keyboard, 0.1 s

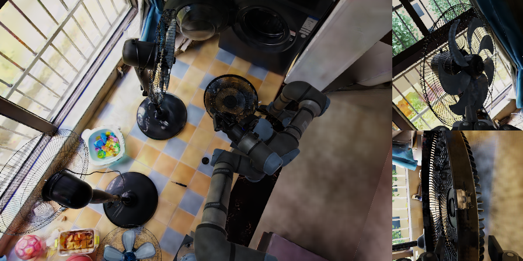R 468 1874 685, -87 34 35, 32 94 -12, 52. L 66 954 339, -67 16 72, 68 51 52, 0. Camera 1929, 0 97 26, 100 0 0

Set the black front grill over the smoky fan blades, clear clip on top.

R> a1
